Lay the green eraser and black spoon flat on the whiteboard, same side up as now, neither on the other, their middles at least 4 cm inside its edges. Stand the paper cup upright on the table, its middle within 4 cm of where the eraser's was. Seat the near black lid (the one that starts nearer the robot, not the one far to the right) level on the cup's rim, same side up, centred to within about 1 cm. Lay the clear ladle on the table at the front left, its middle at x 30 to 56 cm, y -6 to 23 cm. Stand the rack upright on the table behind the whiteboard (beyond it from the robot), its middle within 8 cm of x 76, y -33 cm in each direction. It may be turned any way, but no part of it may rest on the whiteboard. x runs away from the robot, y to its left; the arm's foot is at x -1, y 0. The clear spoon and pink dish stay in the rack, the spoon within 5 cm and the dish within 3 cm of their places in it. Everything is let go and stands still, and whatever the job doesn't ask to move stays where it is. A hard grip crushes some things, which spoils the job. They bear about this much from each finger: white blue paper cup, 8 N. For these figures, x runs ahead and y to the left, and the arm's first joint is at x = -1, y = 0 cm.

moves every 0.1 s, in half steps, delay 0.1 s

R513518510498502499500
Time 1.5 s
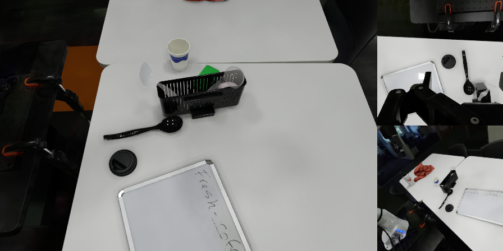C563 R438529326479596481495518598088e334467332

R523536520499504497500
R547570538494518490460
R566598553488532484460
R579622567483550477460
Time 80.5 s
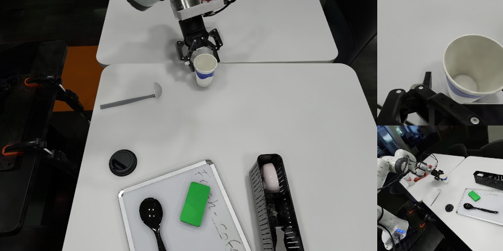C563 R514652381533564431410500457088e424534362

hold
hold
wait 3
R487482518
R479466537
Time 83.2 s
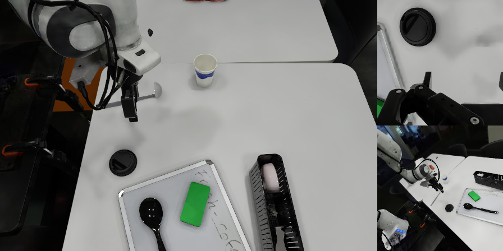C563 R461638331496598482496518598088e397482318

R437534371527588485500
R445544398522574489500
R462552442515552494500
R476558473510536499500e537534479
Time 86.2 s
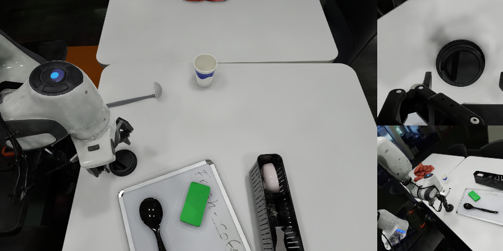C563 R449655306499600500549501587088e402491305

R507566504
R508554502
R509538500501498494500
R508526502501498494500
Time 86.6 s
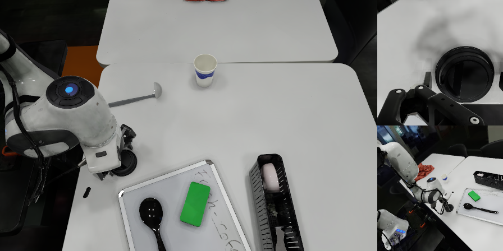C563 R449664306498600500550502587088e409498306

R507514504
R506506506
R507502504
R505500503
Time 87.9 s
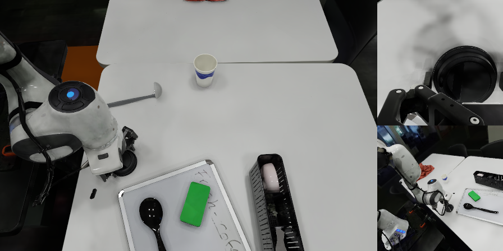C563 R450667306500600500549500587088e412501307

hold
hold
hold
R498500499500500500460
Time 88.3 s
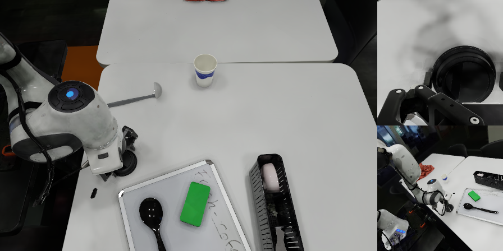C563 R450667307500600500549500587088e412501307

R498500499500500500460
R498500499500500500460
R498500499500500500460
R498500499500500500460
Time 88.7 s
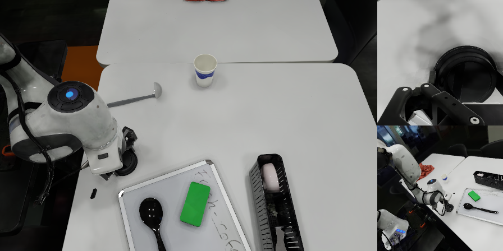C563 R450667307500600500549500587078e412501307

R497500501500500500460
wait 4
R497474501
R497446501
R510410515
R518378526
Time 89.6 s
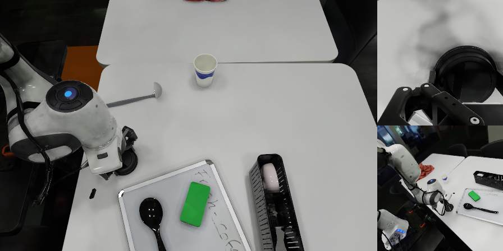C563 R451665307501600500549499587078e410499307

R541362558498496503490
R560360584497496505490
R575378611497494505490
R584398628497492505490
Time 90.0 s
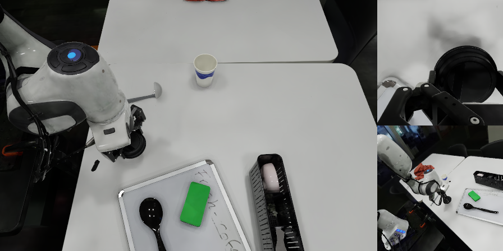C563 R460649317503600501550498587078e402489308

R595418634499494506490
R604434634499496506490
R611446638499498506490
R615454643499498506490
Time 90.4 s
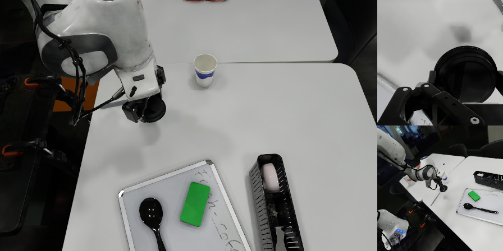C563 R475636337503600500546498589078e400485316

R619468647501498507490
R622478651502500508490
R621490648502500508490e579574560
R619500647502500508490e581586564
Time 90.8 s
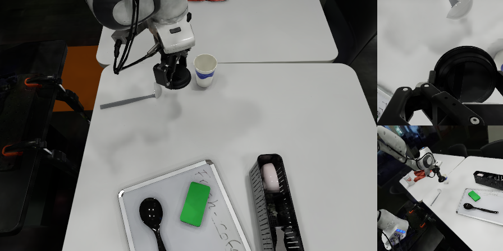C563 R492629358504600499545499590078e407489324

R605516628502500508490
R592530609502500508490
R566544574502502508490
R549550548502502508490
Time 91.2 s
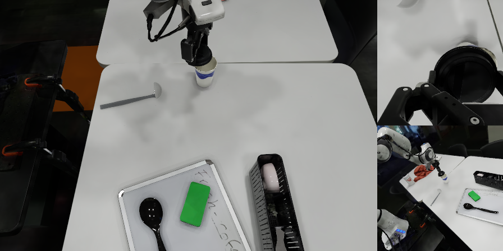C563 R506630377503600499544499590078e416499332

R529546526502502508490
R517536514501500507490
R510522510
R507510508
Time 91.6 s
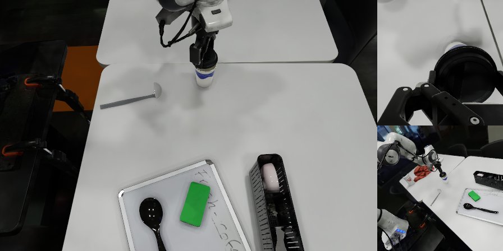C563 R510638380502600500545499589078e421508334

R506500510
R504494509
R504492509
R503492506
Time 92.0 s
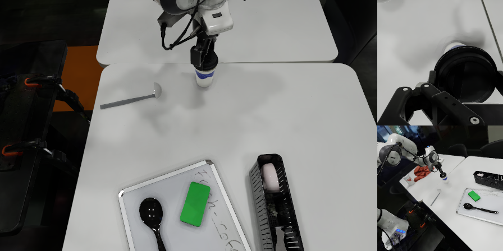C563 R511640380501600501545499589078e422509335

R503492506
R502494505
R501494507
R501494507
R501494507
R501492507
R502494505
R502496505
hold
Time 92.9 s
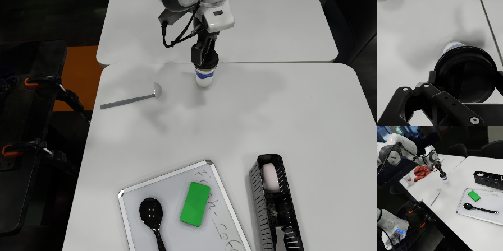C563 R511639381501600500545500590078e422510335

hold
hold
hold
R499498502
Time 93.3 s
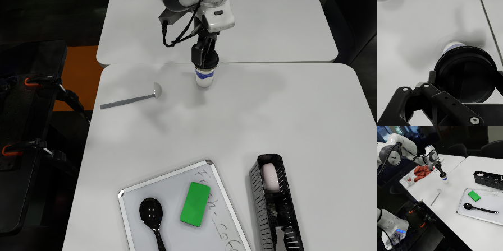C563 R511640381501600499545500590078e422510335

R498498503
hold
hold
hold
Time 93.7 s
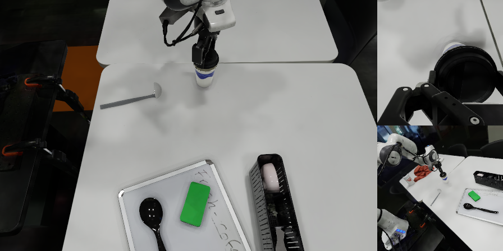C563 R511639381500600499544501590078e422510336

hold
R500508500
R500514500
R500520500
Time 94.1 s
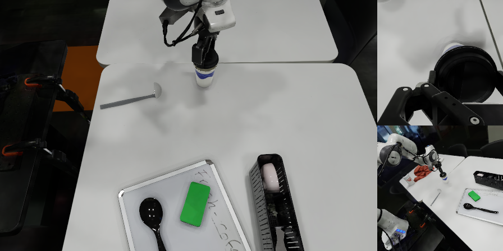C563 R511640381500600500544501590078e422510336

R502520501
R503518502
R505514503
R505508503
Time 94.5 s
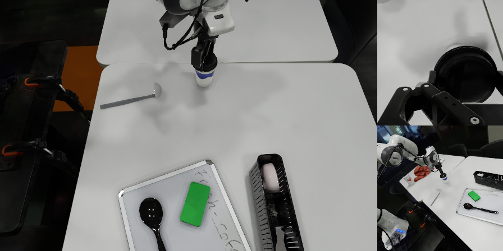C563 R511642381498600499544501590078e423512336

R505504503
R506502501
R506502501
R506502501
R505502503
R503502502
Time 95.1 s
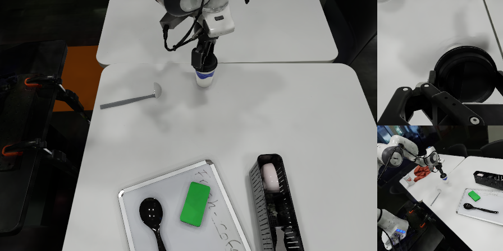C563 R511643381499600499544501590078e423512336

hold
hold
hold
hold
R500500500501500498514
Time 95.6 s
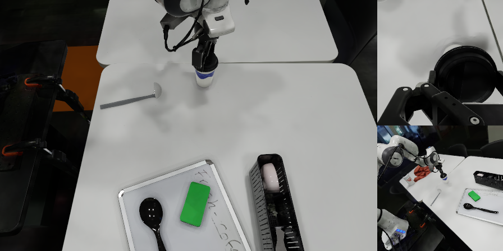C563 R511643381499600500544500590078e423512336

R500500500501500498510
R498500499500500500510
R497500498500500500505
R497500498
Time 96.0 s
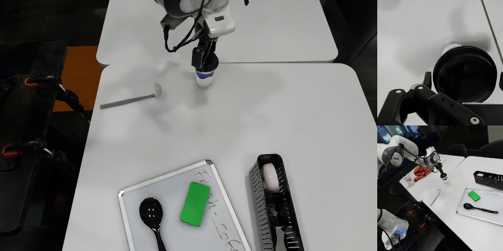C563 R512643382500600500544500590088e423512336

R497498498
R497498498
R497498496
R497498496
R497498498
R497498498
R497474498
R497450498
R479420493
R457398487
R425396478
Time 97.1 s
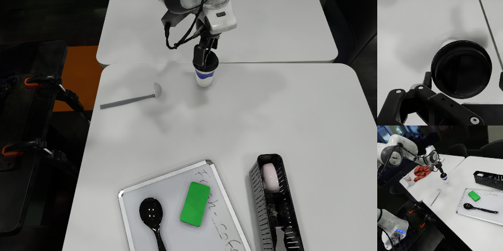C563 R513639382502600501544499590088e422510336

R399404468499502506500
R393426465498502508500
R400442466499502506500
R414458473
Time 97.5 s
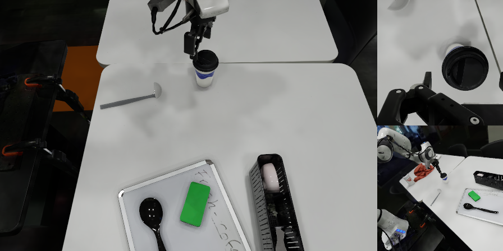C563 R506628380502600500544499590088e415499333

R428468480
R442476486
R451480489
R461482492
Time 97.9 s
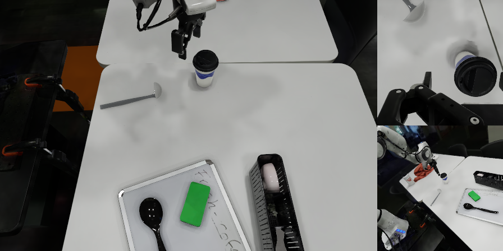C563 R499625377501600500544500590088e411493332

R469484494
R472486496
R477486496
R477486496
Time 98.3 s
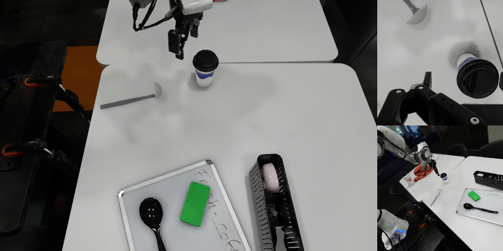C563 R497624377501600500544500590088e410492332

R477486496
R477486496
R476486498
R476486498
R481488496
R483490497
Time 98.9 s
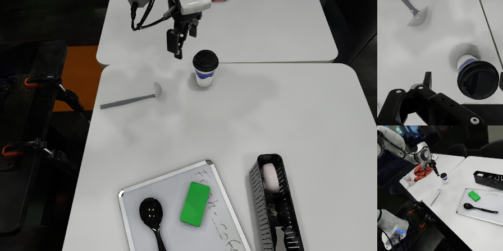C563 R496624377500600500544500590088e409491331

R485492498
R485492498
R488492498
R488492498
R488492498
R488492498
R487492499
R488492498
R492494498
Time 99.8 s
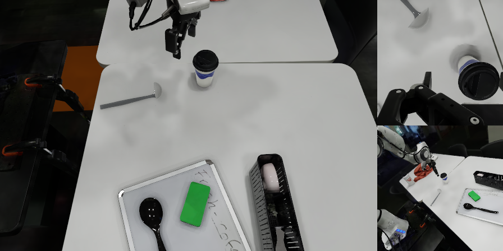C563 R495623376500600500544500590088e409491331

R494496499
R496498500
R496498500
R496498500
R496498500
R496498500
hold
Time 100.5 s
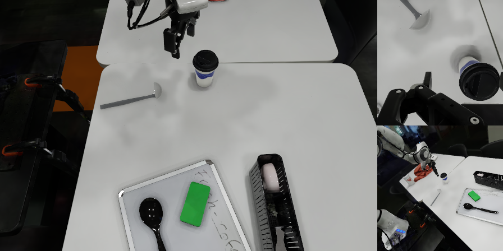C563 R495623376500600501544500590088e408490331

hold
hold
hold
hold
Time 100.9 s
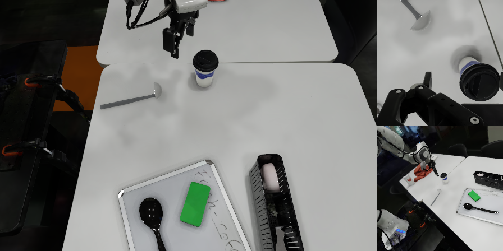C563 R494622376500600501544500590088e408490331

hold
hold
hold
hold
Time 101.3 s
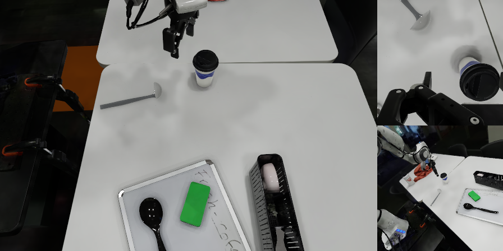C563 R494622376500600501544500590088e408490331

hold
hold
hold
hold
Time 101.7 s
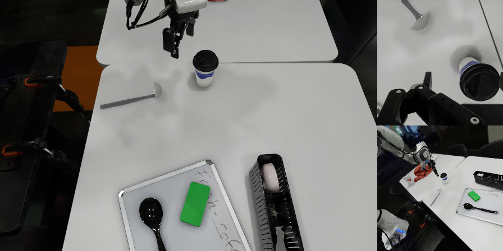C563 R494622376500600501544500590088e408490331

hold
hold
hold
hold
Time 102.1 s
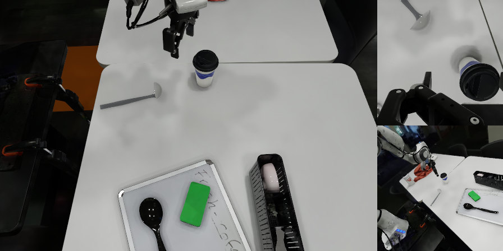C563 R494622376500600501544500590088e408490331

done
